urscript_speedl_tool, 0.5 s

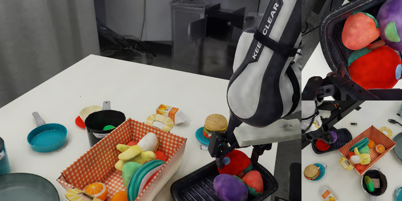R 213 511 540, 1 100 0, -98 1 -18, 88. Camera 556, 0 52 86, 100 0 0

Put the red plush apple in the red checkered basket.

speedl(in_tool([0.000, -0.001, 0.002, 0.00, 0.00, 0.00]), a=5)
rq_move(12)
